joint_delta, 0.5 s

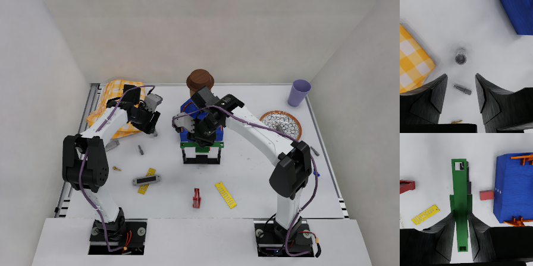R joints 42 109 107 -67 -21 -45, 287 0 178, 0 50 -87, 100 1 0, 20. L joints -7 105 79 -37 14 24, 414 230 91, 42 -28 -86, -56 -83 0, 49. Camera -139 -17 935, 53 2 -85, 1 -100 -2

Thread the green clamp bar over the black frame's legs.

R498504505510506504480 L500500500500500500499
